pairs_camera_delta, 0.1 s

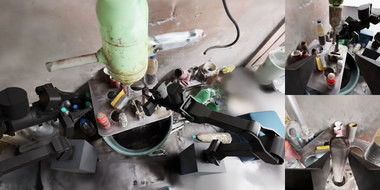R 22 -8 739, -72 -30 62, 64 -63 44, 27. L -219 28 543, 72 -24 65, 60 70 -39, 72. Camera 835, 2 -50 -87

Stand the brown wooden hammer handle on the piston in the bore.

R: position x=+0 y=+2 z=+4 rotation rx=+0.0 ry=+0.2 rz=+0.2 grip=-27 | L: position x=+0 y=+0 z=+0 rotation rx=+0.0 ry=+0.0 rz=+0.1 grip=+1
